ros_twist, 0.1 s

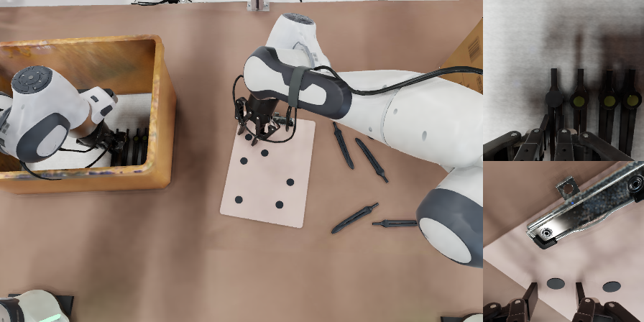R 498 20 15, -39 31 -87, -63 -78 0, 48. L 451 401 21, 0 0 -100, 5 -100 0, 13. Camera 134 -24 853, 33 7 -94, 4 -100 -6

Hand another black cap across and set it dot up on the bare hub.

right_twist: {linear: {x: -0.002, y: 0.003, z: 0.003}, angular: {x: 0.02, y: -0.02, z: 0.00}}
right_gripper: {position: 0.008}
left_twist: {linear: {x: 0.001, y: 0.005, z: 0.001}, angular: {x: 0.00, y: 0.00, z: 0.00}}
left_gripper: {position: 0.026}
